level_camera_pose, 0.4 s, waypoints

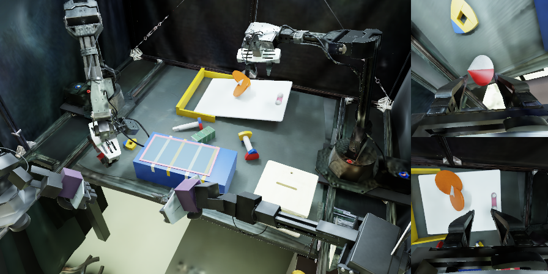R 212 623 1019, 29 89 36, 92 -16 -35, 40. L -349 764 712, -21 97 15, 57 25 -78, 62. Camera 800, 0 68 73, 100 0 0
R553656505529589536592484465040 L413691428479597515557525422062

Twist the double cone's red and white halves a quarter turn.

R552650504527589537593486465040
